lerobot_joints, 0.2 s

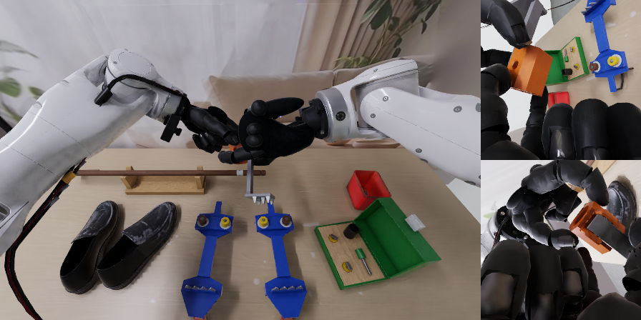R joints -21 -40 21 -95 -89 -40 -42, 454 -9 346, 23 38 -89, 12 -92 -36, 47, tips -25 -120 204, -4 -183 210, -4 -124 120, -5 -129 104, 21 -117 96. L joints 25 -66 -36 -60 -19 16 -73, 473 -5 339, -67 -74 6, 40 -42 -82, 32, tips -19 136 204, 3 171 194, -4 128 108, 4 136 94, 15 128 80. Camera 161 -10 622, 70 1 -72, 0 -100 -1
{"right_j1.pos": -20.8, "right_j2.pos": -40.4, "right_j3.pos": 20.5, "right_j4.pos": -95.2, "right_j5.pos": -88.7, "right_j6.pos": -39.7, "right_j7.pos": -41.9, "right_grip.pos": 54, "right_thumb_x.pos": -25.0, "right_thumb_y.pos": -120.3, "right_thumb_z.pos": 204.2, "right_index_x.pos": -3.5, "right_index_y.pos": -182.7, "right_index_z.pos": 209.9, "right_middle_x.pos": -3.8, "right_middle_y.pos": -123.5, "right_middle_z.pos": 119.5, "right_ring_x.pos": -4.8, "right_ring_y.pos": -128.9, "right_ring_z.pos": 103.9, "right_little_x.pos": 20.6, "right_little_y.pos": -117.4, "right_little_z.pos": 96.4, "left_j1.pos": 24.9, "left_j2.pos": -66.2, "left_j3.pos": -36.4, "left_j4.pos": -60.3, "left_j5.pos": -19.5, "left_j6.pos": 16.3, "left_j7.pos": -73.1, "left_grip.pos": 34, "left_thumb_x.pos": -19.2, "left_thumb_y.pos": 135.8, "left_thumb_z.pos": 204.4, "left_index_x.pos": 2.6, "left_index_y.pos": 170.7, "left_index_z.pos": 193.9, "left_middle_x.pos": -3.9, "left_middle_y.pos": 127.5, "left_middle_z.pos": 107.7, "left_ring_x.pos": 4.4, "left_ring_y.pos": 136.1, "left_ring_z.pos": 94.1, "left_little_x.pos": 14.8, "left_little_y.pos": 128.0, "left_little_z.pos": 80.0}

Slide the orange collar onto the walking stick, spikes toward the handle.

{"right_j1.pos": -21.4, "right_j2.pos": -41.0, "right_j3.pos": 20.1, "right_j4.pos": -94.8, "right_j5.pos": -89.3, "right_j6.pos": -38.9, "right_j7.pos": -42.0, "right_grip.pos": 56, "right_thumb_x.pos": -24.2, "right_thumb_y.pos": -120.8, "right_thumb_z.pos": 204.1, "right_index_x.pos": -2.9, "right_index_y.pos": -181.9, "right_index_z.pos": 209.6, "right_middle_x.pos": -3.8, "right_middle_y.pos": -123.5, "right_middle_z.pos": 119.6, "right_ring_x.pos": -4.7, "right_ring_y.pos": -128.9, "right_ring_z.pos": 104.0, "right_little_x.pos": 20.6, "right_little_y.pos": -117.4, "right_little_z.pos": 96.4, "left_j1.pos": 24.9, "left_j2.pos": -66.2, "left_j3.pos": -36.4, "left_j4.pos": -60.3, "left_j5.pos": -19.5, "left_j6.pos": 16.3, "left_j7.pos": -73.1, "left_grip.pos": 0, "left_thumb_x.pos": -19.4, "left_thumb_y.pos": 136.2, "left_thumb_z.pos": 204.3, "left_index_x.pos": 2.6, "left_index_y.pos": 170.8, "left_index_z.pos": 193.9, "left_middle_x.pos": -3.9, "left_middle_y.pos": 127.5, "left_middle_z.pos": 107.7, "left_ring_x.pos": 4.4, "left_ring_y.pos": 136.1, "left_ring_z.pos": 94.1, "left_little_x.pos": 14.8, "left_little_y.pos": 128.0, "left_little_z.pos": 80.1}
